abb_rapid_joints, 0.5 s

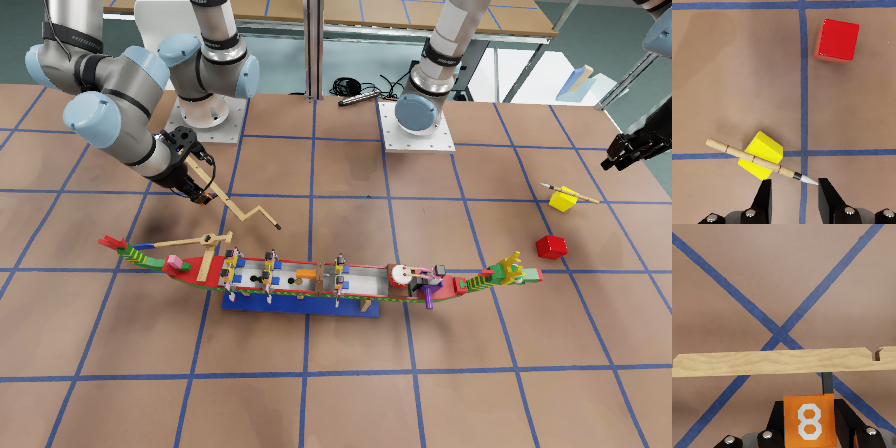R joints 77 -89 129 -117 -82 -147, 377 -286 83, -19 19 -96, 73 68 -1, 35. L joints -29 -94 -106 -70 90 61, 356 748 220, 0 0 -100, 1 -100 0, 33. Camera 816 17 706, -50 7 -86, 2 100 6
T_ROB_R: MoveAbsJ [77.1,-88.9,128.7,-117.4,-82.2,-147.0], vmax, fine, tool0;
T_ROB_R: g_MoveTo 35.5;
T_ROB_L: MoveAbsJ [-28.7,-94.0,-105.6,-70.0,89.6,61.2], vmax, fine, tool0;
T_ROB_L: g_MoveTo 33.0;

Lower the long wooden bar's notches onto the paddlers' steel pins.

T_ROB_R: MoveAbsJ [77.1,-90.4,127.9,-115.4,-82.1,-147.0], vmax, fine, tool0;
T_ROB_R: g_MoveTo 0.1;
T_ROB_L: g_MoveTo 33.4;
